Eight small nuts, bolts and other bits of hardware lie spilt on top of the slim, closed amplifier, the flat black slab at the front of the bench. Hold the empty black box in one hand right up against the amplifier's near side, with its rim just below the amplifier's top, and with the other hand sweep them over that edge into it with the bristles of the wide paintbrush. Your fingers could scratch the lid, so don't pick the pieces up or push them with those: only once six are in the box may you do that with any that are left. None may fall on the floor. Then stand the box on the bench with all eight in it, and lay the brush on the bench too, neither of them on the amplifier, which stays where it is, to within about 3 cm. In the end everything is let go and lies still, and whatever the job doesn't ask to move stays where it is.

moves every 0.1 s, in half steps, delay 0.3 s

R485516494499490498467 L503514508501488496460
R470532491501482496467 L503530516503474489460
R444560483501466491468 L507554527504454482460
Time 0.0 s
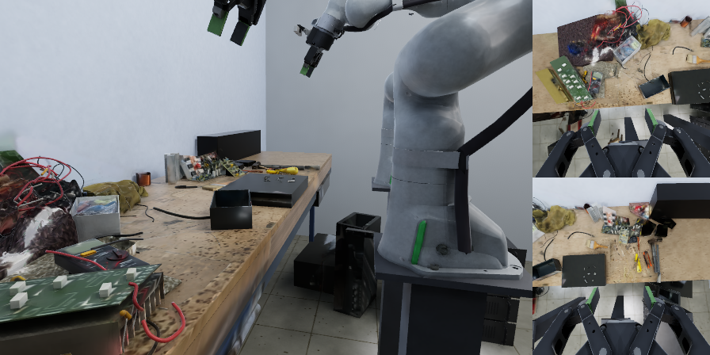C511 R532473599454588514530501596088e671431543 L477474416456589514531500595087e623429388

R421580478501456489482 L508570535504440475464
R402600472499446485500 L507582540505432471479
R391610471499440484500 L505586540506428468489
R387616470500438481500 L505590540510426467500
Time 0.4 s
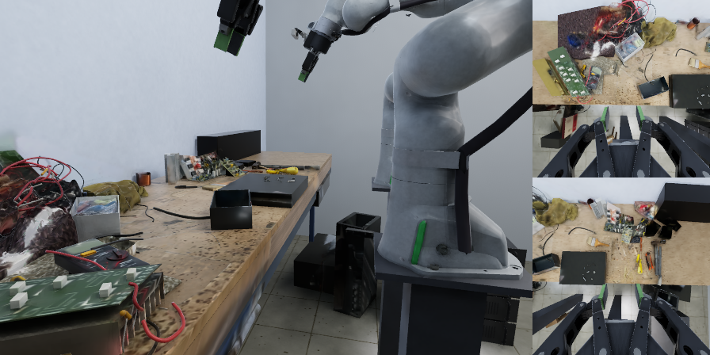C511 R526481596456589508514498599055e665424550 L479482420461592507510496599042e621425393

R384614474502438480500 L506590542513424468500
R380612477502440482500 L505588545513424470500
R378610476503442484500 L504586549515424470500
R379612477503444484500 L501586552516424472500
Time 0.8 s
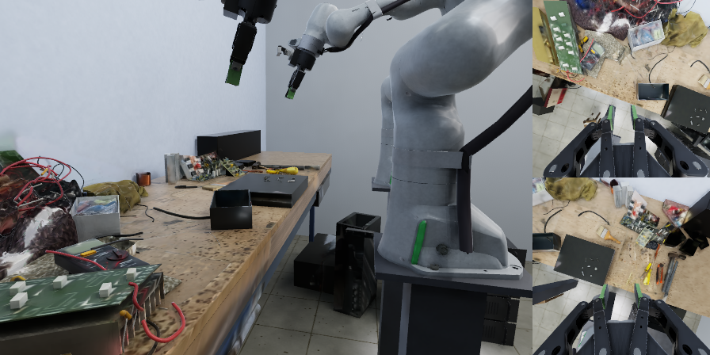C511 R512499591463593495482498598055e647412564 L481496426475597499473494596035e614419402

R380612477506444485500 L498588556518424473500
R381614479506446487500 L496594558519424475500
R379616479508448487500 L496598558521424476500
R380620481509450489500 L497604560524424477500
